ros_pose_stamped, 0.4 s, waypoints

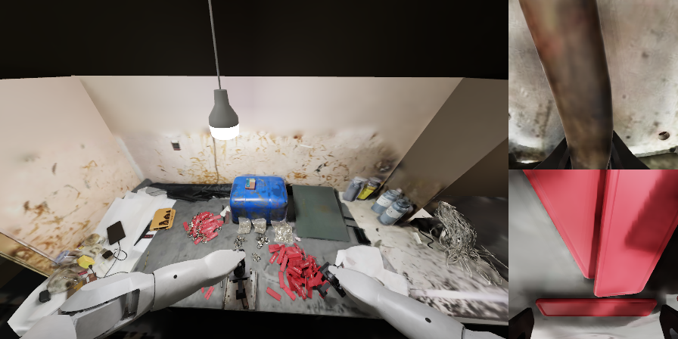R 431 -372 14, 19 -35 -92, 87 49 -1, 89. L 432 132 38, -2 1 -100, -16 99 1, 26. Base. Camera 153 61 940, 81 0 -58, 0 -100 0
right_pose: {position: {x: 0.4309, y: -0.3722, z: 0.0138}, orientation: {x: 0.492, y: 0.846, z: -0.107, w: 0.175}}
right_gripper: {position: 0.0891}
left_pose: {position: {x: 0.4318, y: 0.1316, z: 0.0379}, orientation: {x: 0.078, y: -0.997, z: -0.004, w: 0.010}}
left_gripper: {position: 0.0260}
base: {forward: 0.0000, left: 0.0000, turn_left: 0.000}

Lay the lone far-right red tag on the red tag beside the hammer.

right_pose: {position: {x: 0.4337, y: -0.3706, z: 0.0135}, orientation: {x: 0.489, y: 0.847, z: -0.104, w: 0.179}}
right_gripper: {position: 0.0772}
left_pose: {position: {x: 0.4293, y: 0.1280, z: 0.0360}, orientation: {x: 0.078, y: -0.997, z: 0.001, w: 0.012}}
left_gripper: {position: 0.0362}
